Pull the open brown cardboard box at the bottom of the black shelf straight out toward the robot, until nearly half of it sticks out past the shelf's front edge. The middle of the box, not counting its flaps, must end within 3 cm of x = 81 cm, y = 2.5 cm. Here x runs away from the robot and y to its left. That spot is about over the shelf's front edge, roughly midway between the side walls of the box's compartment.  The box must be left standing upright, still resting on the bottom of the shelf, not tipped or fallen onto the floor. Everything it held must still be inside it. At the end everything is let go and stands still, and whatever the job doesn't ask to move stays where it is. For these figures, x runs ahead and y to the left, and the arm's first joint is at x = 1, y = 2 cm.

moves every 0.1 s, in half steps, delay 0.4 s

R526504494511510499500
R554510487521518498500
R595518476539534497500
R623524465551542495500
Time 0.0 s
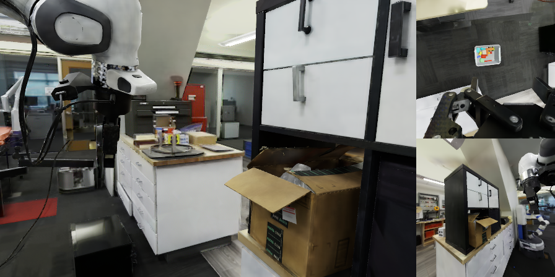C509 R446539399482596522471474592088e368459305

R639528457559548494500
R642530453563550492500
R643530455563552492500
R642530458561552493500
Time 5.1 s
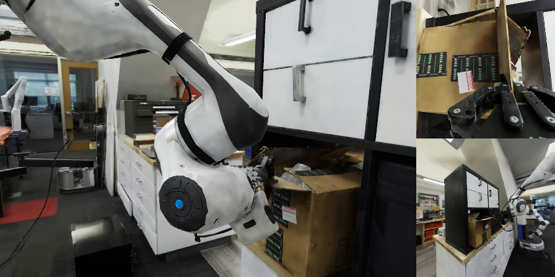C509 R541550400553519583521403509004e419460333

R403486429
R394486424
R392486424
R407486441
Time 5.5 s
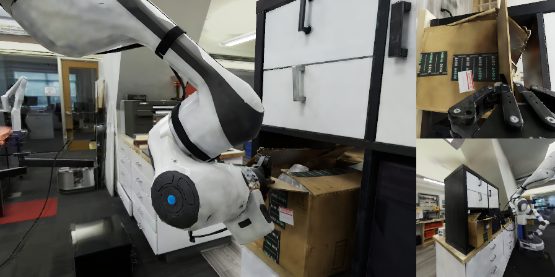C509 R538550397553521582522403511004e416459330

R408486443
R412488447
R417488449
R430488456
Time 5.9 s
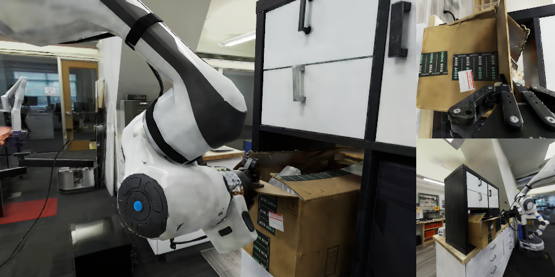C509 R530549389553522582524403511004e410457322

R433488459
R437490462
R440490464
R443490465
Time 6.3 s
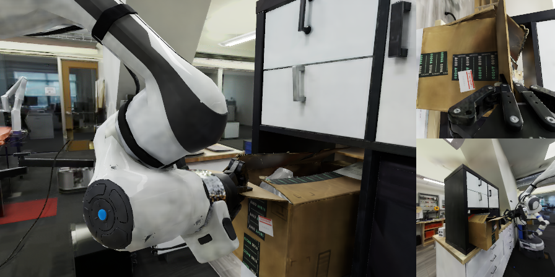C509 R523549384553522582524404510004e404456315

R446490466
R449490467
R449490467
R451490468
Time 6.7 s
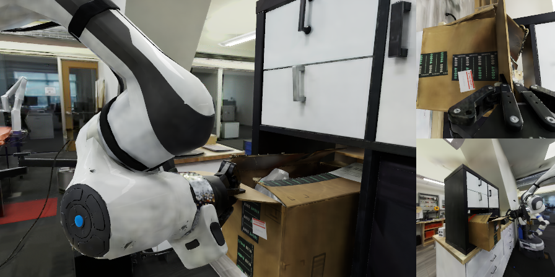C509 R519549381552522582525404510004e401455311

R456490473
R459490475
R464490477
R466490481
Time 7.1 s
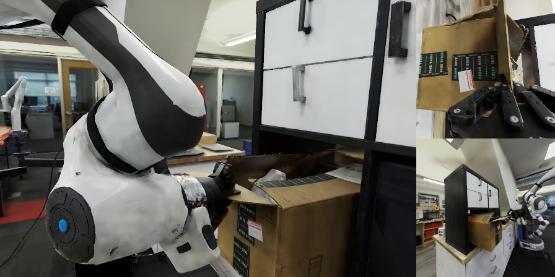C509 R517549379552522582525404510004e399455309

R468490480
R469490482
R469490482
R469490482
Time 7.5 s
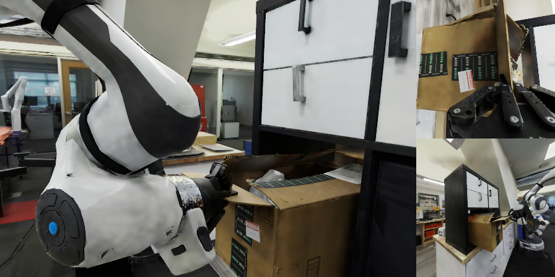C509 R515549378552522582525404510004e397455308

R469490482
R469490482
R469490482
R469490482
R469490482
R469490482
R469494482499498498540
R469496482499498498540
R467506478499500498540
R470512479499498498540
R465516468499498498540
R460516459501498497540
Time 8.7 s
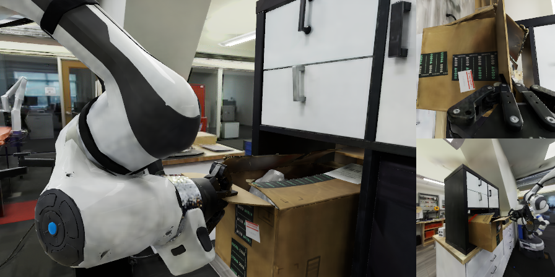C509 R515550378552522582525404510011e397455308

R448510439501498497540
R438502423501498497535
R432492420501498497526
R429482423504498498516
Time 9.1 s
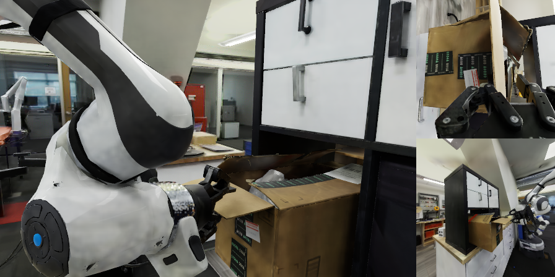C509 R513552376553523582525404511048e396456306

R438478441505498497507
R447478459506496499500
R458480478504496500500
R469486491
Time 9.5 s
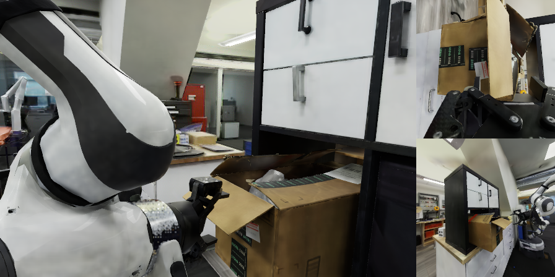C509 R508556366553524581524404512085e392456303

R476490496
R479494497
R480494496
R480494496
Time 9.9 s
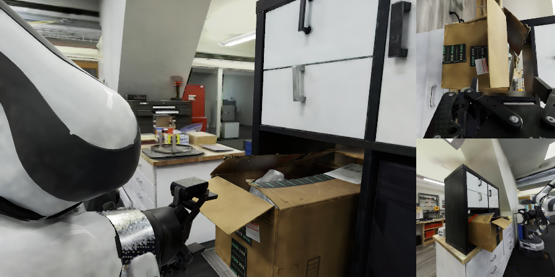C509 R504554359553522582523403511088e385458298

R485494496
R488494497
R493496499
R496498502
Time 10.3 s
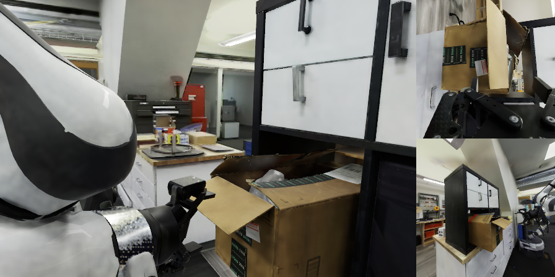C509 R503554359552522582523403511088e383458297

hold
R502504504
R503506501
R504506498
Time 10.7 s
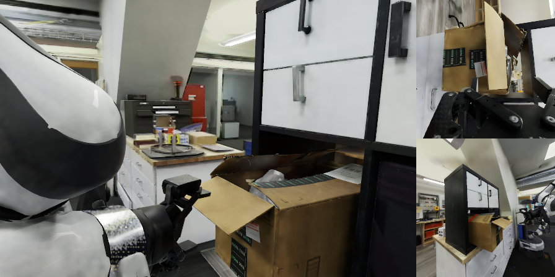C509 R501552359552521583523403510088e381459296

R505506497
R505506497
R504504498
R504504500
